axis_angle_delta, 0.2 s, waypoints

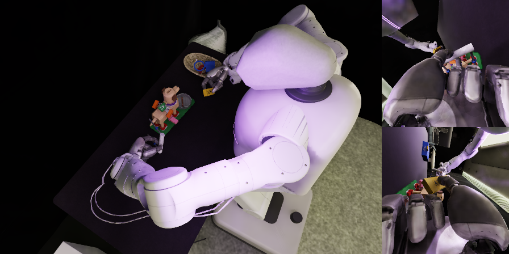R 370 -134 146, -34 94 -11, -81 -22 54, 11, tips -42 -85 195, -43 -104 196, -25 -77 96, -5 -81 91, 14 -87 80. L 408 227 147, -43 -73 -54, 88 -20 -43, 14, tips -39 85 193, -40 108 194, -22 72 103, -2 75 100, 16 82 87. Camera 62 534 1045, 27 -43 -86, -85 -53 0

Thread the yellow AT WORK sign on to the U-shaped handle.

right position: 0.2 1.0 2.3; rotation: 0.67 0.74 -0.04 11.7; gripper: 0.0; thumb: 0.0 0.1 0.0; index: 0.0 0.1 0.0; middle: 0.0 0.0 0.0; ring: 0.0 0.0 0.0
left position: -3.2 -4.5 2.3; rotation: -0.86 0.46 -0.19 15.8; gripper: 0.0; thumb: 0.0 0.0 0.0; index: 0.0 0.0 0.0
